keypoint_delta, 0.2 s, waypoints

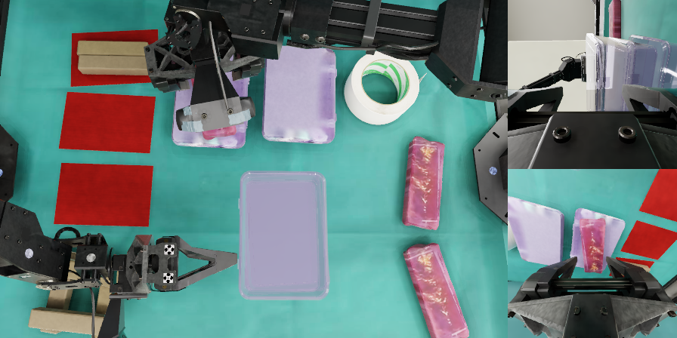R -49 590 260, 1 100 0, -98 1 -20, 65. L -23 553 -5, 99 14 1, -14 99 -1, 64. Camera 680, 3 98 21, 100 -3 0

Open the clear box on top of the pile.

R498514499498501500498501501 L512492495500505498501496499
